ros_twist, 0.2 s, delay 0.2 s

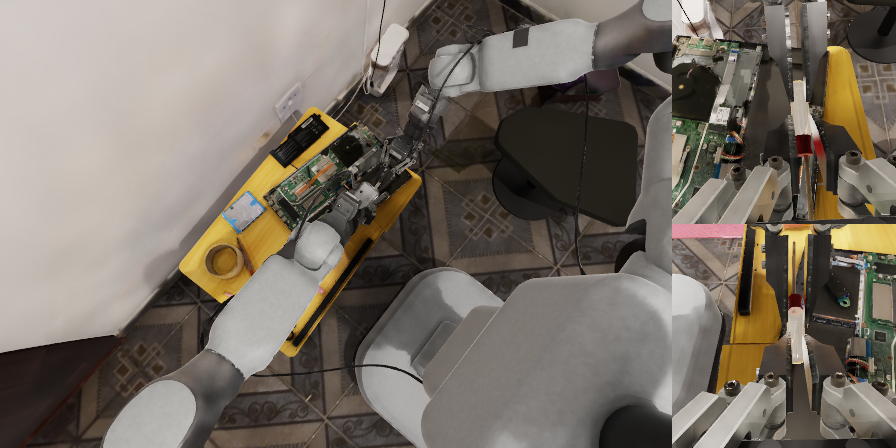R 375 -193 117, -5 77 -64, 100 7 0, 11. L 374 -166 113, 4 -67 -74, -100 -6 0, 11. Camera 287 71 965, 12 -14 -98, -76 -65 0

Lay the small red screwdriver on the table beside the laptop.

right_twist: {linear: {x: 0.001, y: -0.003, z: -0.002}, angular: {x: -0.02, y: 0.00, z: -0.01}}
right_gripper: {position: 0.000}
left_twist: {linear: {x: 0.000, y: 0.000, z: 0.000}, angular: {x: 0.00, y: 0.00, z: 0.00}}
left_gripper: {position: 0.028}
